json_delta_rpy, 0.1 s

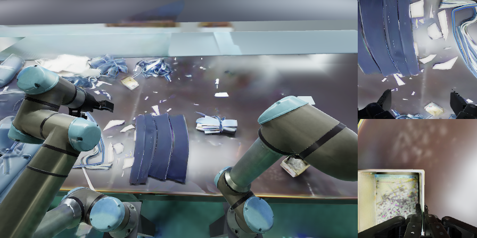R 321 -660 61, -12 -7 -99, 85 51 -13, 3. L 372 360 435, 50 -2 -87, 1 100 -2, 88. Camera -93 1 915, 65 2 -76, 1 -100 -2

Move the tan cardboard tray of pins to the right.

{"right": {"position": {"x": 0.1, "y": 0.6, "z": -5.7}, "grip": 0.01}}
